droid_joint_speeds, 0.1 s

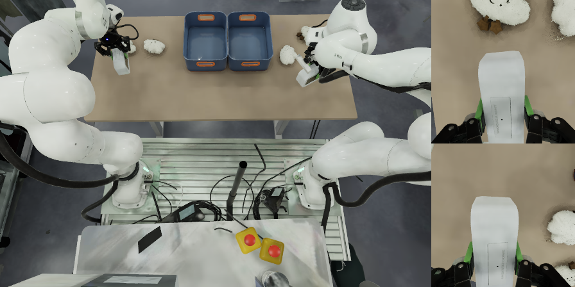R joints 33 -34 -26 -152 -18 122 -100, 377 -373 114, 1 0 -100, 85 52 1, 47. L joints -2 -16 8 -139 1 124 -6, 449 450 116, 0 -1 -100, 23 -97 1, 47. Camera -297 24 1052, 35 1 -94, 1 -100 -1

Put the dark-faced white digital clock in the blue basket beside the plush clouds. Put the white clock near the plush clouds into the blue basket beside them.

[-0.02, 0.06, -0.01, -0.08, -0.01, 0.10, 0.00, 0.91, 0.00, 0.04, 0.00, -0.06, 0.00, 0.08, 0.00, 0.92]
